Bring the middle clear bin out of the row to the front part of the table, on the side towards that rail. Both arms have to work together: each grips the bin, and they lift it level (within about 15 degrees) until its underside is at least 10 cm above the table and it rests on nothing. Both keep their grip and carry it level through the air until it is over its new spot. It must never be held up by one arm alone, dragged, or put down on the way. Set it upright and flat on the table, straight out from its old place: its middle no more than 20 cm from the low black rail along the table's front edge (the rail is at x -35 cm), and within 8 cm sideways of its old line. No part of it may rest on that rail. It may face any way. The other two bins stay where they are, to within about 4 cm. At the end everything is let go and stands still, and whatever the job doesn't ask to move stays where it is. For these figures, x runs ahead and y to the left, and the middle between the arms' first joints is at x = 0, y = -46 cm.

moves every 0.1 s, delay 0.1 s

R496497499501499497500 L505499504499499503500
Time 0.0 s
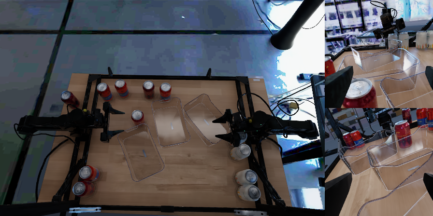C566 R562719319402517495500532595080 L457711326600501502502509400080

R493495497502498495500 L509498509499499507500
R483490493506495489494 L519494519497497513494
R476488491508492483494 L528495527496496520494
R468487488510490480488 L536497535495494525488
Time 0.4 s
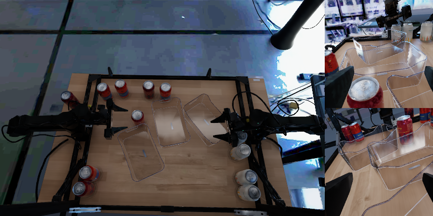C566 R558716317404528492500526596076 L462710332599516504504506400077

R464491487511489477491 L539500537495494528491
R461496486512490476486 L540505538495494529486
R461499487511490476490 L540508539494494529490
R462504486511490477486 L538509539494494528485
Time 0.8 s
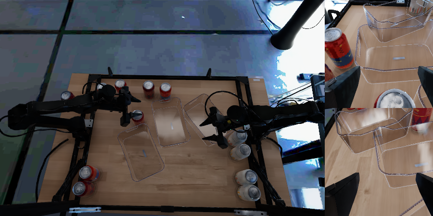C566 R544714312421560486492513599061 L478713347584554510511500401061

R464508487511490478491 L537510537495494528490
R470510488509491481492 L531510531496495524491
R475509491508493484500 L526509526496496520500
R483507494505495489500 L518506518497498513500
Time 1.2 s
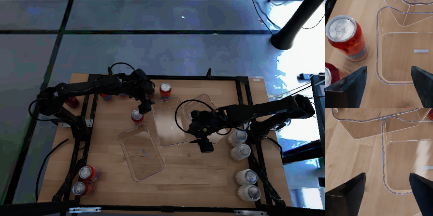C566 R531717307443581487481502598048 L491717360558581510519498402047

R490505496503497493500 L512503511499499508500
R495503499502499496500 L505501505500499503500
L502500501
hold
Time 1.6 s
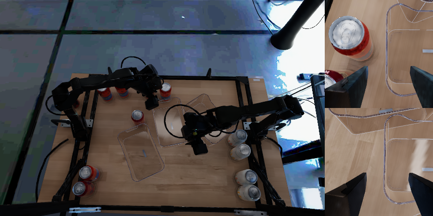C566 R527718306451587489477500597047 L495719364550586509521498402046

hold
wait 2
R498506499 L503505501
R495512499 L506510502
R490524498500500500494 L510522502500501501494
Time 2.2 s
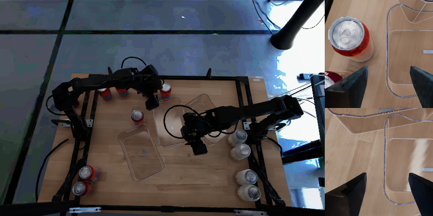C566 R527720306451587489477500597047 L496720365550586509521498402046

R486532497499501500494 L514530502500501501494
R487532497500501500487 L513531502500501500487
R489529498500500500490 L512527502500501500490
R492520499500500500491 L508519501500501500491
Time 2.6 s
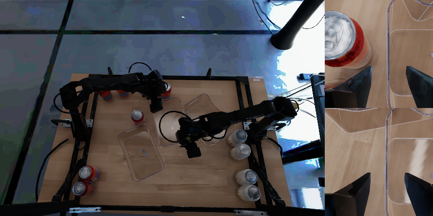C566 R522731305451587489478500598035 L500731365549586509520498402035

R495514499 L505513501
R498506499500500500469 L502505501500500500469
R500502500500500500471 L501502499500500500471
R500501500500500500484 L500501499500500500484
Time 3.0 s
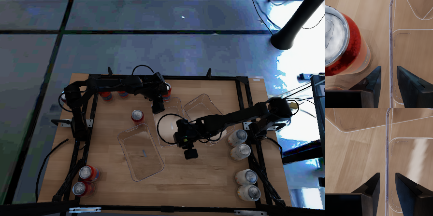C566 R520736304451587489478500598010 L502736366549587509520498402010

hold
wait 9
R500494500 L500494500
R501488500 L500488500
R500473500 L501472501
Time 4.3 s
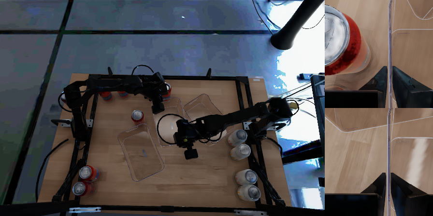C566 R520735304452587489478500598004 L502735366549587509520498402004

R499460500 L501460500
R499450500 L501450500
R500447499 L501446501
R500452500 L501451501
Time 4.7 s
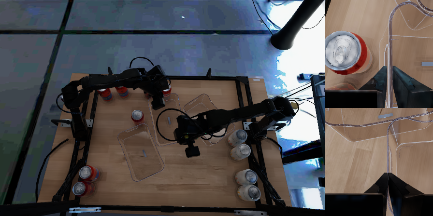C566 R520720304452587489478500598000 L502720366549587509520498402002

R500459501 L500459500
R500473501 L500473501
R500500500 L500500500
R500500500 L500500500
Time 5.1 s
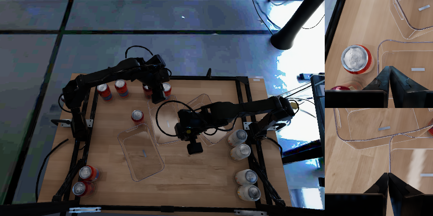C566 R520707304451587489478500598000 L503706366549586509520498402000

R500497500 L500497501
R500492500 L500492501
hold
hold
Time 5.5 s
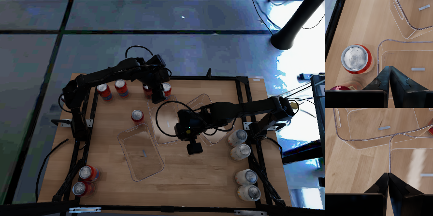C566 R520707304451587489478500598000 L503706366549587509520498402000

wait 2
R497506501500500500530 L497508502500500500526
R494514504500500500530 L494515503500500500526
R490527506500500500522 L491527506500499500519
R488537507 L488536507
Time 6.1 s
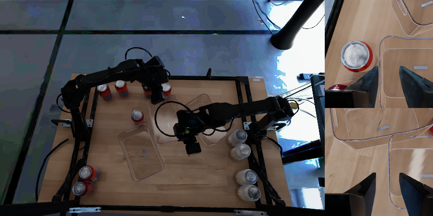C566 R518710305451587489478500598027 L501710367549587509520498402024

R490543506 L490543506
R494544504 L493544504
R497539501 L497539502
R499535500 L499534501
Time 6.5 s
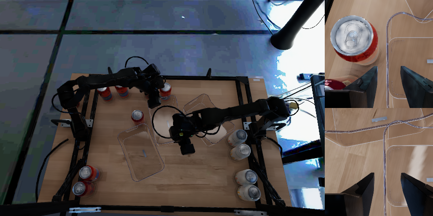C566 R515727307451587489478500598029 L497726369549587509521498402025

R500525500 L500524500
R500517500 L500516500
R500507500500499500471 L500507501500500499475
R501503499500499500471 L500502500500500499475
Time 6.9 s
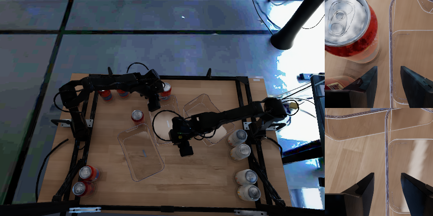C566 R515736307451587489478500598023 L497735369549586509521498402019

R500499500500500500483 L500500500500500500486
hold
hold
hold
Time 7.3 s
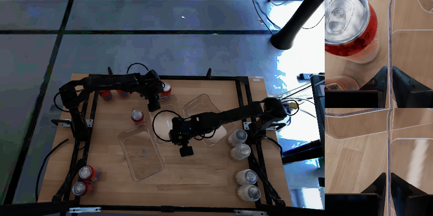C566 R515736307452587489477500597004 L497736369550586509521498402004

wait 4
R500495500 L500494501
R500488500 L500489500
R500474500 L500474501
R500462500 L500462500
R500452500 L500451500
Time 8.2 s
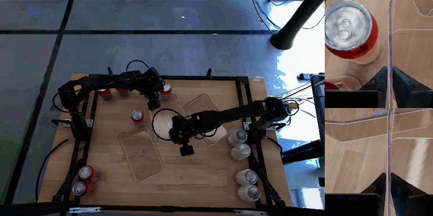C566 R515729307452587489477500597004 L497729369549587509521498402004

R500447500 L500447500
R500453500 L500453500
R500460500 L500460500
R500473499 L501473500
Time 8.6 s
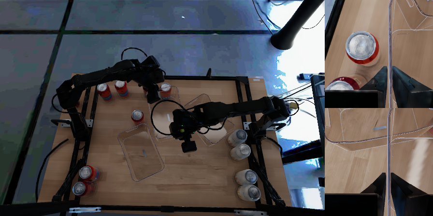C566 R515711307452587489477500597004 L497710369549587509521498402004

R499482499 L501482500
R499493500 L501493501
R499498500 L501498501
hold
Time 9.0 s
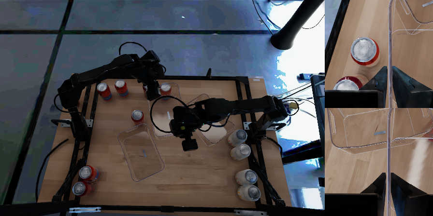C566 R515704307452587489478500597004 L497704369549587509520498402004

hold
R502499494 L502499495
R504499488 L504500488
R508499474 L509500474
R512499464 L512500464
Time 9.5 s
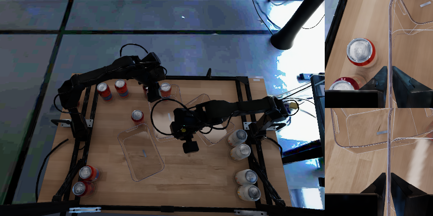C566 R516705304452587489477500597004 L498704365549587509520498402004

R516499452 L516499452
R518500446 L518499446
R519499444 L519498443
R518498443 L519499443
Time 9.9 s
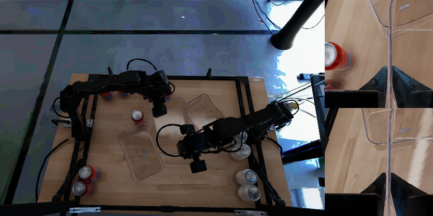C566 R523705284452587489477500597004 L505704346549587509520499402004

R518499443 L519499444
R518499444 L519500443
R519500444 L519501444
R518500444 L519501443
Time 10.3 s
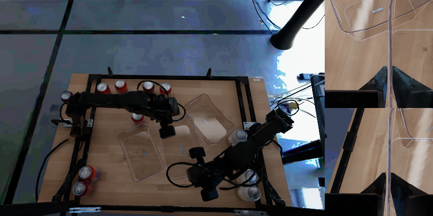C566 R531705261452587489477499597004 L513704323549587509520499402004

R513520459 L514522459
R508539475 L509541474
R502550491 L504551490
R500546497 L501548497
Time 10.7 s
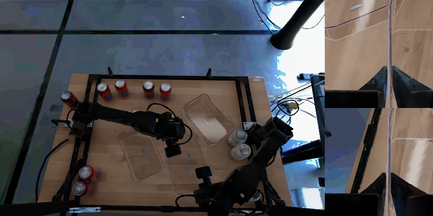C566 R536715246452587490477498597004 L518714308549587510520500402004

R499540501 L499542500
R499535501 L500536501
R500528501 L500529501
R500523501 L500524501
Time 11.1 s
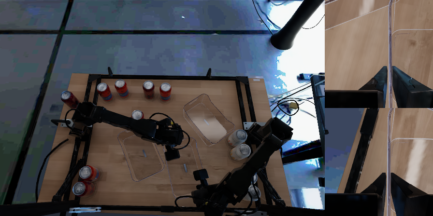C566 R536731246451587490477498597004 L518730308549587510521499402004

R500515501 L500515500
R500510500 L499510500
R500504501 L499505500
L499502500
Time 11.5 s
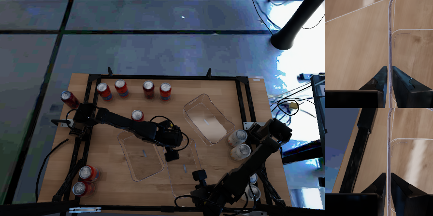C566 R536736246451587490477498597004 L518736308549586510521499402004

hold
L499502500
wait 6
R500501500500500500529 L500501500500500500528
R500500500500500501529 L501500500500500500528
R500500500500500500521 L500500500500500500521
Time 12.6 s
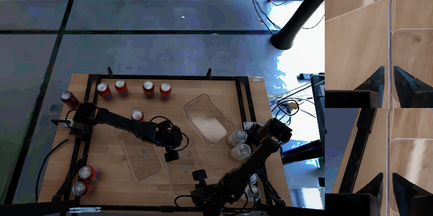C566 R536737247451586490477498597019 L517736308549587510521500402019

R500498499 L501497501500500499505
hold
hold
hold
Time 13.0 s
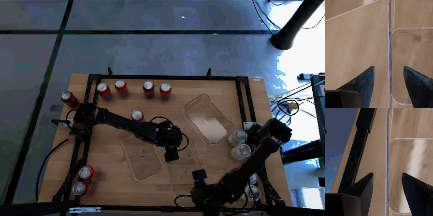C566 R536737247451586490477498597031 L517736308549587510520500402031

R500491500 L501491500
R500483500 L501482500
R506466501500500500519 L493465499500500500519
R513453502500500500519 L486453498500500500519
R523454504500500501540 L477456495500500500540
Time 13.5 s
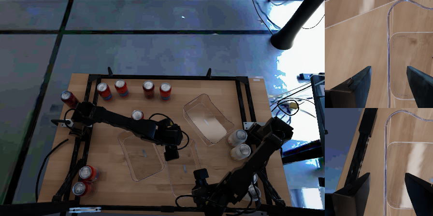C566 R537728247451587490477498597043 L516727308549587510520500402044

R530465506500500501530 L471466494500499500530
R525479506500500500519 L476480495500500500519
R516487504 L483488497
R507495502 L492496499
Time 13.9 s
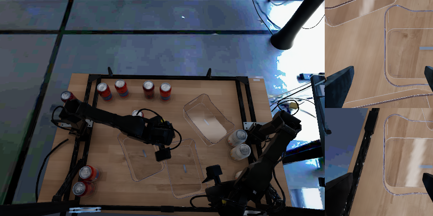C566 R547715249450586490477498597079 L507714305550586510520500402078

R502498501 L497499500
hold
hold
hold
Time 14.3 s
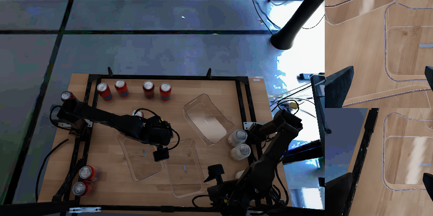C566 R548714249450586490477498597079 L506713305549586510520500402079

hold
hold
hold
hold
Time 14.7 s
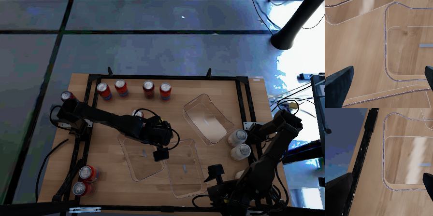C566 R548714249450586490477498597079 L506713305549586510520500402079

hold
hold
hold
hold
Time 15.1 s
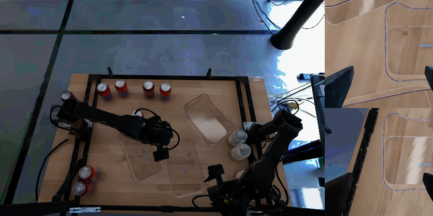C566 R548714249450586490477498597079 L506713305549586510520500402079

hold
hold
hold
hold
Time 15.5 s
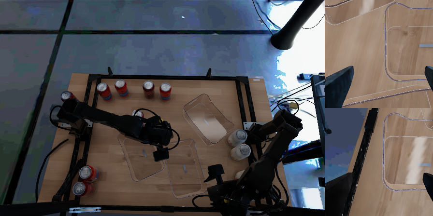C566 R548714249450586490477498597079 L506713305549586510520500402079

done
